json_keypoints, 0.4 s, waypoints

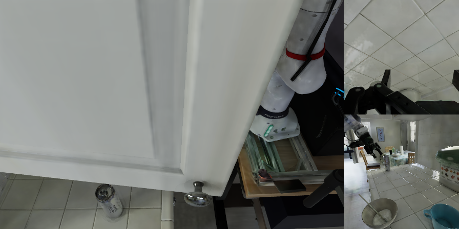R 510 193 182, 42 -31 -85, 68 73 8, 84. Camera 422 614 819, -3 -66 -75, -100 4 0
{"arm": {"points": [459.3, 230.2, 284.4, 474.8, 155.4, 178.2, 545.7, 231.0, 186.2]}}

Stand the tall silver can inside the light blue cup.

{"arm": {"points": [471.8, 403.5, 283.3, 493.1, 311.2, 193.3, 565.8, 385.0, 194.4]}}
